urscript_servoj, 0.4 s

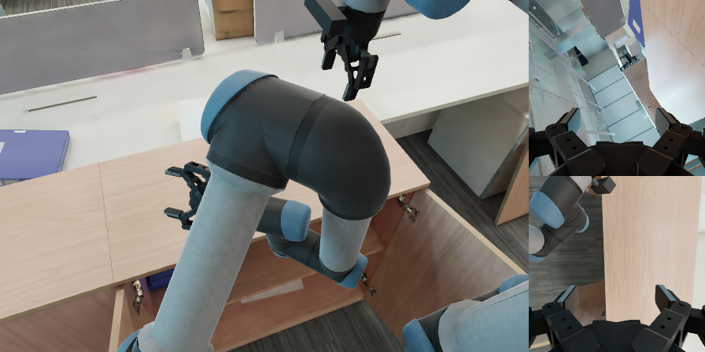R joints -181 -99 95 -91 -85 -90, 448 -102 833, 8 9 -99, 100 -1 8, 85. L joints -232 -44 124 -272 14 133, 476 251 620, 61 79 -5, -42 27 -86, 85. Camera -65 233 1263, 61 -22 -76, -35 -94 0
servoj([-3.1573, -1.7254, 1.6582, -1.5864, -1.4840, -1.5771]) # right
rq_move(1) # right
servoj([-4.0426, -0.7720, 2.1580, -4.7534, 0.2429, 2.3159]) # left
rq_move(1) # left

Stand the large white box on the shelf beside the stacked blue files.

rq_move(0) # right
servoj([-3.8079, -0.7295, 1.9553, -4.3267, -0.1226, 2.1540]) # left
